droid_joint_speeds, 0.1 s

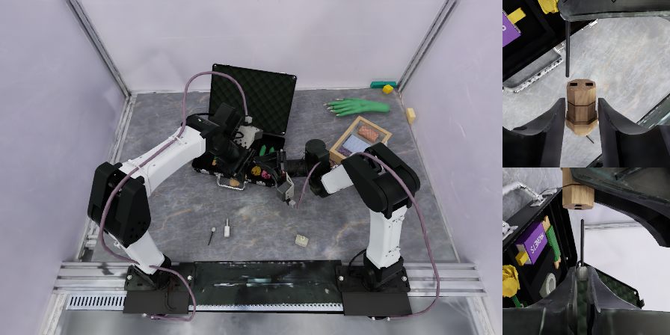R joints 27 116 43 62 -65 -90, 331 18 110, -4 100 -8, 17 9 98, 10. L joints -32 100 80 -52 18 6, 281 76 120, 10 -42 -90, -67 -70 25, 30. Camera -112 15 859, 49 3 -87, 1 -100 -3

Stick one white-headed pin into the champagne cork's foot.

[0.00, -0.02, 0.00, -0.05, 0.02, -0.04, 1.00, 0.00, -0.01, -0.03, 0.01, 0.00, 0.00, 1.00]
